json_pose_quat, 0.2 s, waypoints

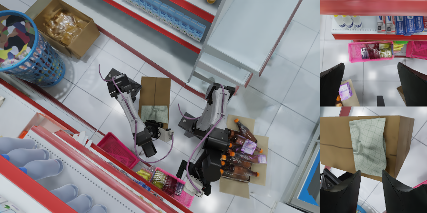R 119 46 523, -56 19 -80, 79 42 -45, 34. L 271 317 746, 85 1 -53, 0 -100 -2, 87. Camera 215 142 1619, -18 -11 -98, -53 85 0
{"right": {"position": [0.119, 0.046, 0.523], "rotation": [0.302, -0.531, -0.788, 0.082], "gripper": 0.034}, "left": {"position": [0.271, 0.317, 0.746], "rotation": [0.008, -0.874, 0.004, -0.486], "gripper": 0.087}}

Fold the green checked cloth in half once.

{"right": {"position": [0.117, 0.044, 0.522], "rotation": [0.303, -0.532, -0.786, 0.087], "gripper": 0.035}}
